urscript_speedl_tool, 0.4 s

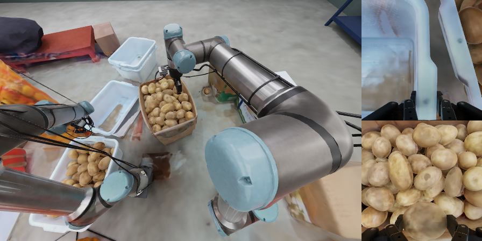R -39 518 487, 0 100 0, -25 0 97, 74. L -727 737 311, 0 100 0, -35 0 -94, 35. Camera 941, -3 89 45, 100 4 0

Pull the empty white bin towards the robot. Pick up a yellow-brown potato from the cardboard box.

speedl(in_tool([0.091, 0.007, -0.013, -0.07, 0.37, 0.15]), a=5) # right
rq_move(157) # right
speedl(in_tool([0.005, -0.005, -0.146, 0.01, 0.01, 0.00]), a=5) # left
rq_move(109) # left
